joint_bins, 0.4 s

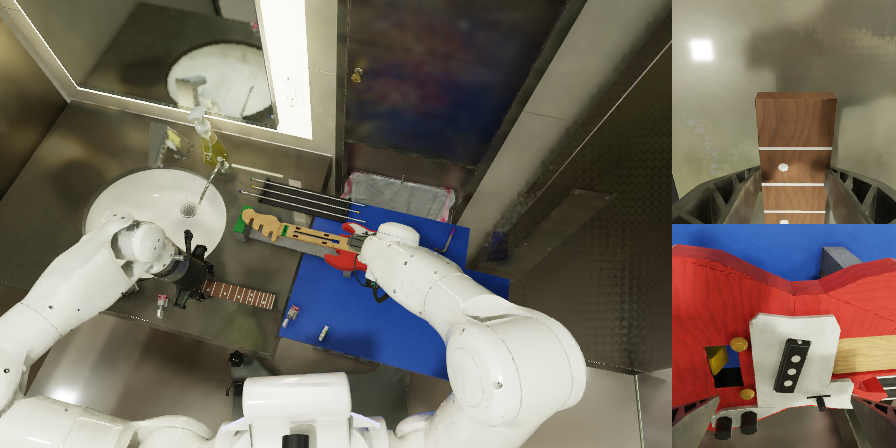R joints -107 82 103 -123 21 -10 21, 437 -158 141, 43 -2 -90, 27 96 11, 67. L joints -54 -29 63 -106 144 -8 66, 371 240 77, 0 -26 -97, 97 -24 7, 35. Camera 40 -39 1083, 44 -2 -90, -2 -100 1

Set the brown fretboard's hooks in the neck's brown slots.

140 93 108 127 105 107 113 200 133 111 112 131 116 121 119 0
